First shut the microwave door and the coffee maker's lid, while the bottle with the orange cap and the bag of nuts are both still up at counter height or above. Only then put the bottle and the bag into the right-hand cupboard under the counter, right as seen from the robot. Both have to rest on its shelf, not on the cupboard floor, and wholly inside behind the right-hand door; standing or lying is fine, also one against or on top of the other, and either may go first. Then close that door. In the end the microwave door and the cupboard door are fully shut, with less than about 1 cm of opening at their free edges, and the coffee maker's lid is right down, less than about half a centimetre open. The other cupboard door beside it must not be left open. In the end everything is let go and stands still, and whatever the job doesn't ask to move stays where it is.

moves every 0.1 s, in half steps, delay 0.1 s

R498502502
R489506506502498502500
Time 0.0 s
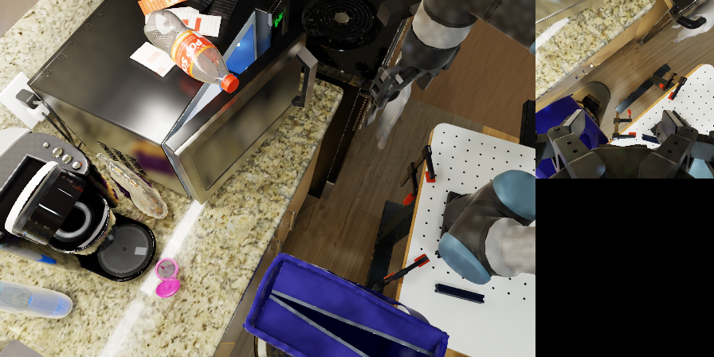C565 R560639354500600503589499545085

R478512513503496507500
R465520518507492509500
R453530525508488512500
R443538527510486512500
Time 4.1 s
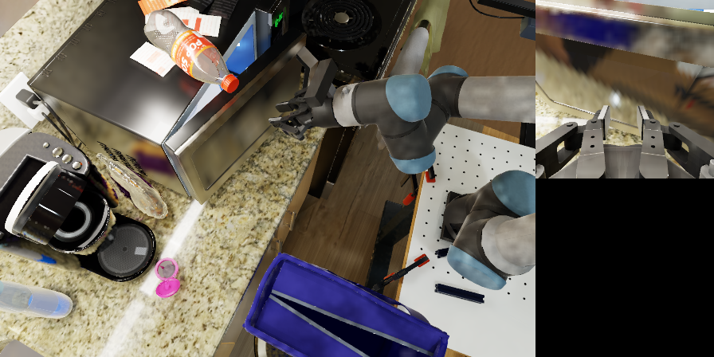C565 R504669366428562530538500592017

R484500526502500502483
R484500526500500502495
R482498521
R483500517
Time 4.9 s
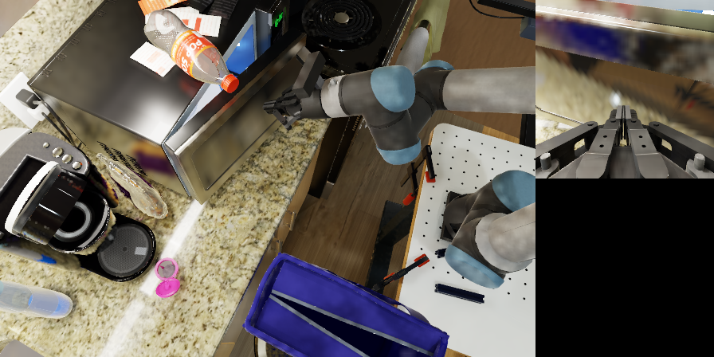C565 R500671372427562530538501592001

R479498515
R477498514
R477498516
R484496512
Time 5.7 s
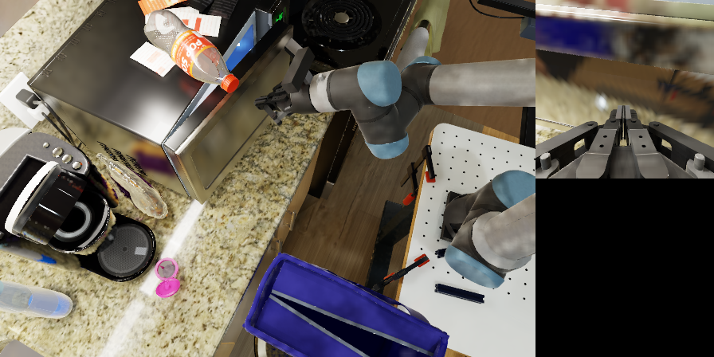C565 R495672375427562530538501592001

R484498510
R487496508
R487496508
R488496508
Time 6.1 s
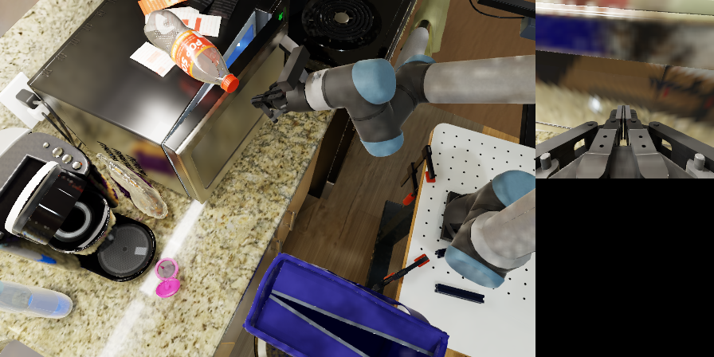C565 R493673377427562530538501592001

R488496508
R491496507
R491494505
R491494505
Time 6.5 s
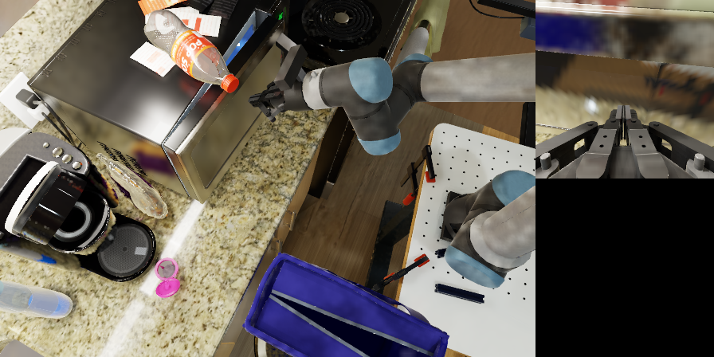C565 R492673377427562530538501592001

R491494505
R491496507
R491496507
R491496507
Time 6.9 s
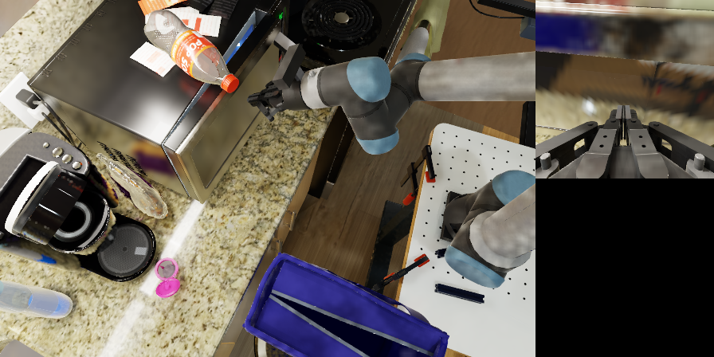C565 R491673378427562530538501592001

R491494505
R491494505
R491494505
R491496507
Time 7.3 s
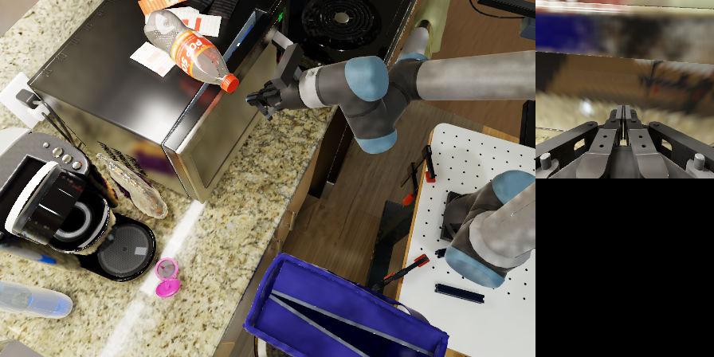C565 R490673379427562530538501592001

R491496507
R491496505
R493494503
R496494501
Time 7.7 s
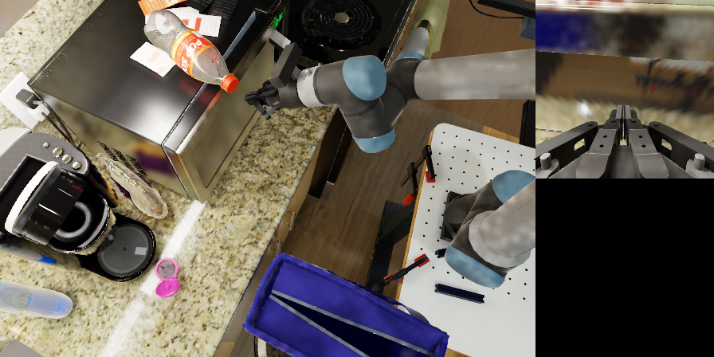C565 R490674379427562530538501592001

R496494501
R496494501
R498496502
hold
hold
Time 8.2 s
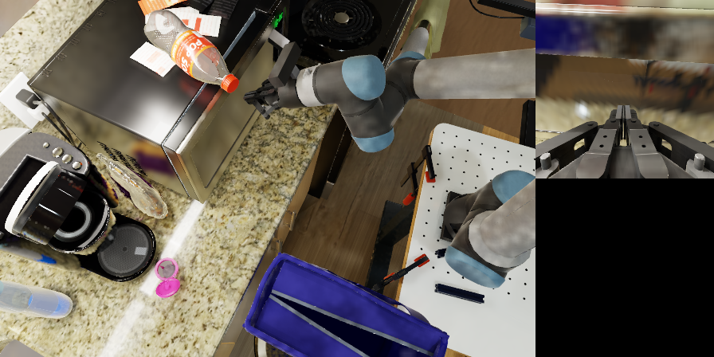C565 R489673379427561530538500592001

hold
R498498502
hold
R496500501
hold
R496502501
hold
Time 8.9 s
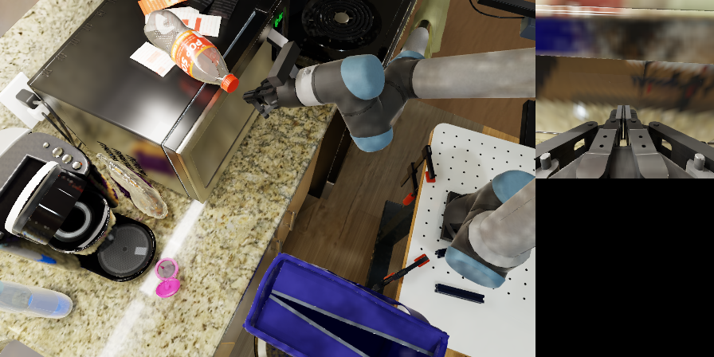C565 R489673380427561530538500592001

hold
R498500502
hold
R496500501
hold
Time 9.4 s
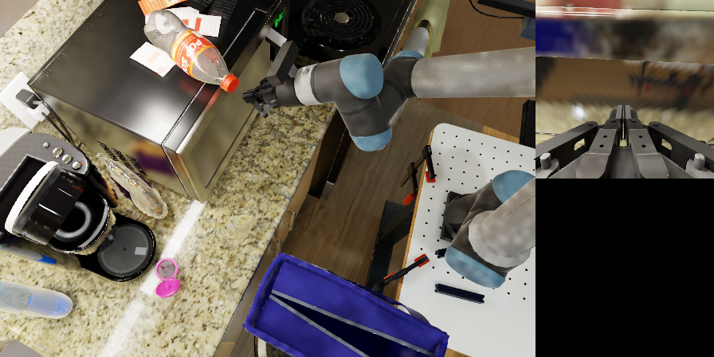C565 R488673380427561530538500592001

R496500501
R500500500
R500500500
R506500499
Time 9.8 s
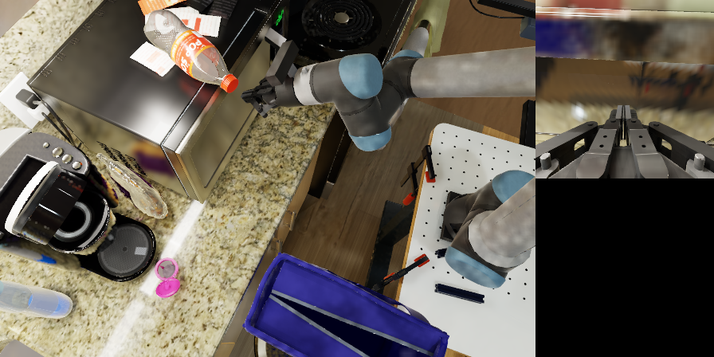C565 R488673380427561530538500592001

hold
R516484487
R531466473502498502499
R551440452501496504499
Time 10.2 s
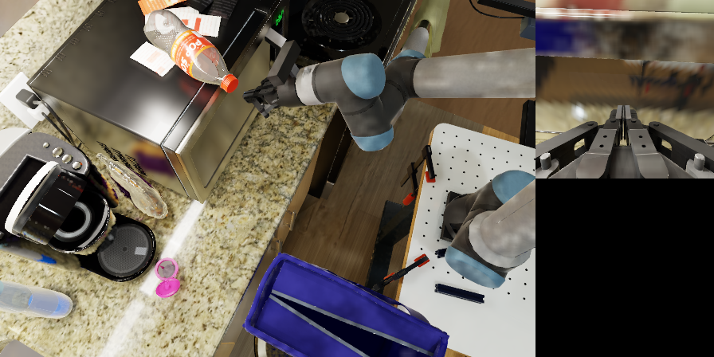C565 R491670378427561530538500592001

R559428439501494506499
R549412427501492506499
R533408422503490507499
R507404418503488507499
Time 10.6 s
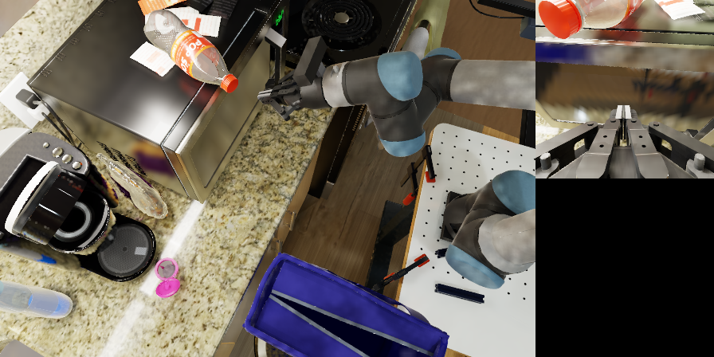C565 R499655366423557527534500594001

R496402416503486509499
R485400416503486509499
R485400418503486509499
R485398418503486509499
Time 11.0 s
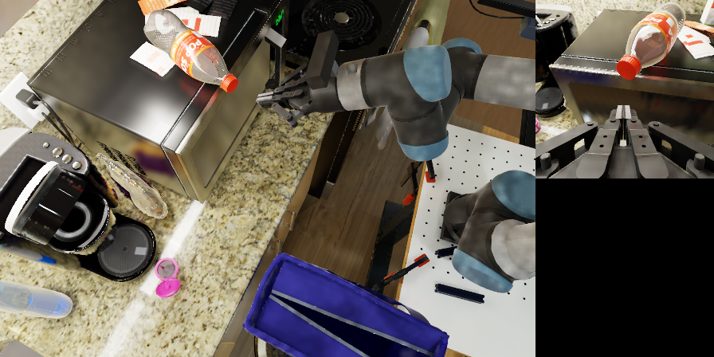C565 R497638352418553522526500597001

R485398418503486509499
R493434446501492506499
R498470475
hold
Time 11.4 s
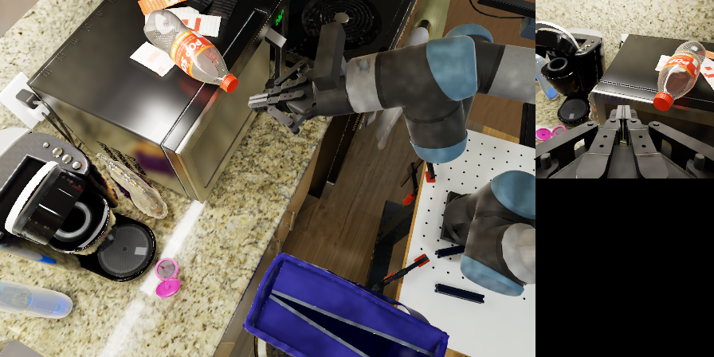C565 R495625341415550517520500598001

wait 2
R494496501
R477488502
R451474504
R422460503498500498499
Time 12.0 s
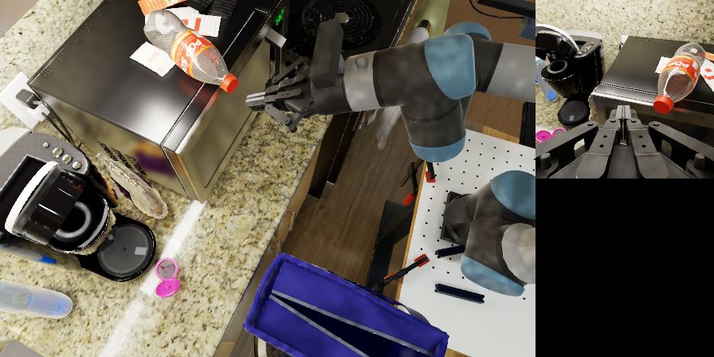C565 R492623342415549517520500598001

R397452499
R375448494499502496499
R357450484
R342454474499502496499
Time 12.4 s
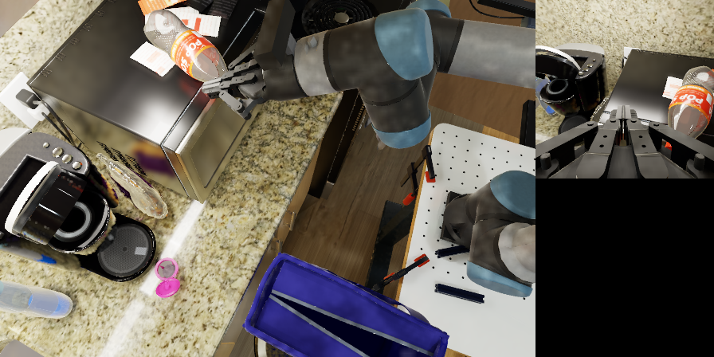C565 R471613341416551518521501598001

R334464460
R332474448499502496499
R335486434
R340496423500504498499
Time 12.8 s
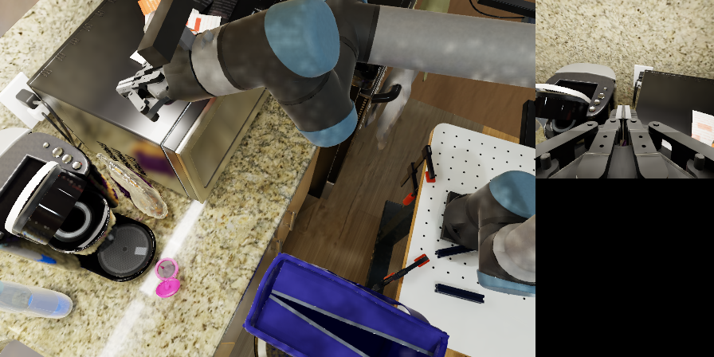C565 R441607333417553519522501598001

R352508415
R367518409
R387524410
R407528414500502498499
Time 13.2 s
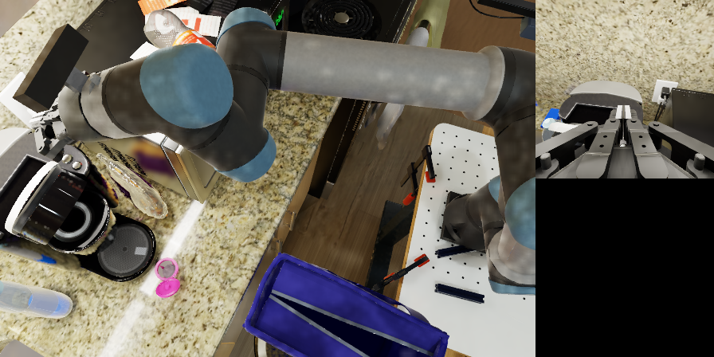C565 R417609317417553520523500597001

R427528427
R447524441
R467518464
R485512481
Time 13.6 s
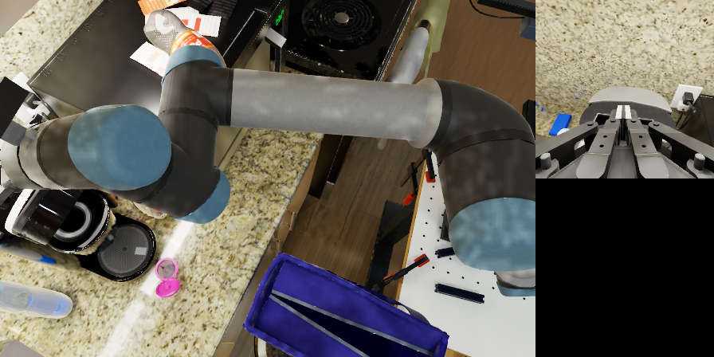C565 R407612306418553521524500597001

R495508495
R498506498
R498504500
R498504500
hold
R500514500
R500526500
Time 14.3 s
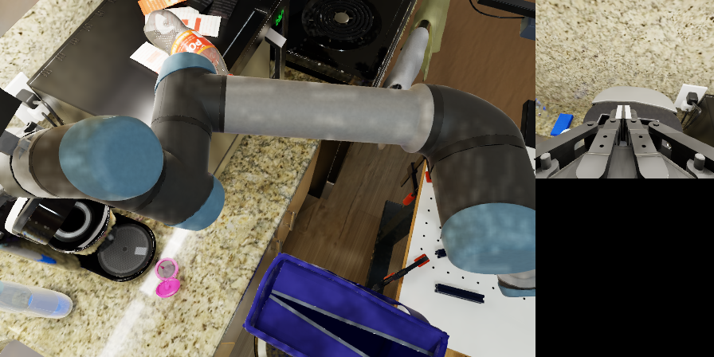C565 R406613305418553521524500597001

R500532500
R505528497500500498499
R511524494
R513522494
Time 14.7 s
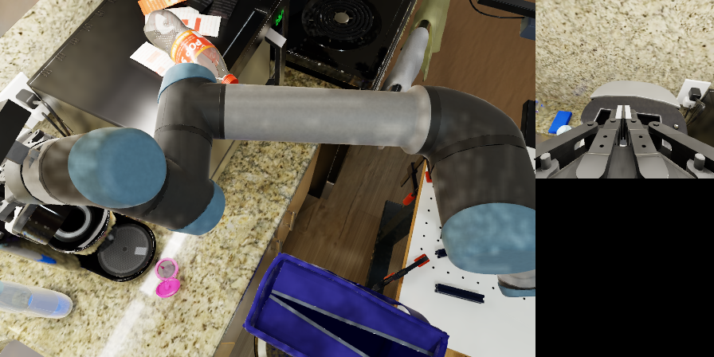C565 R406619305419554521524500597001

R519516493
R524512490
R526510488
R526508488
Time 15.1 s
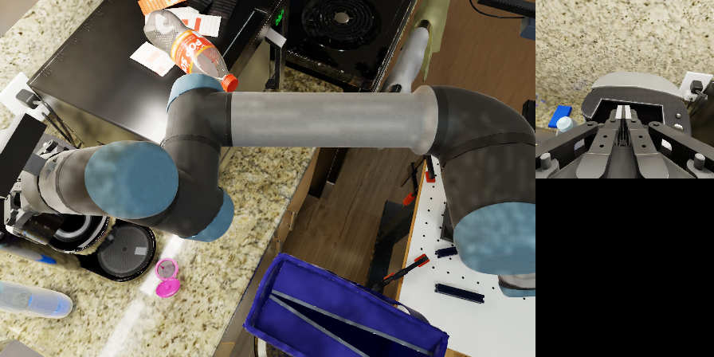C565 R409623303419554521524500597001

R528508488
R529508486
R529508486
R529510486
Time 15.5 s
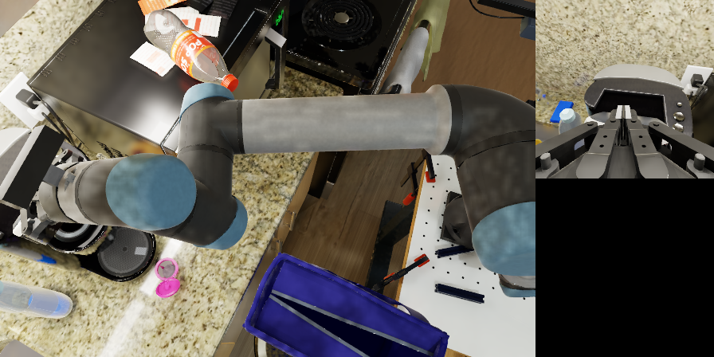C565 R414625301419554521524500597001

R528510488
R526514488499500504499
R526516488501500506499
R526518488501500506499
